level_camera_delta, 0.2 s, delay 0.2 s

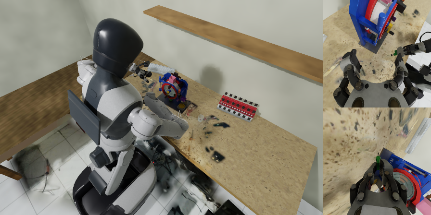R -79 1057 937, 0 79 62, 3 -62 79, 8. L -101 933 1094, 82 53 -21, -13 -18 -97, 99. Camera 1164, 0 77 63, 100 0 0

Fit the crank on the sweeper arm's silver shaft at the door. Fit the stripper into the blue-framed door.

R537498479505492466492 L500500500500500500501
